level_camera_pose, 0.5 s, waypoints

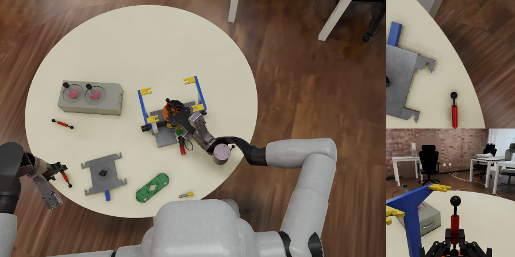R -100 990 429, -71 -1 70, 70 0 71, 11. L -531 1093 202, 0 100 1, -81 1 -58, 32. Camera 1176, -2 94 33, 100 2 0
R475747357429499570570500571011 L367773301500600501419501442032

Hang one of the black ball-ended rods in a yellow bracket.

R467746365429498570570499571000 L367773301500600500418500442032
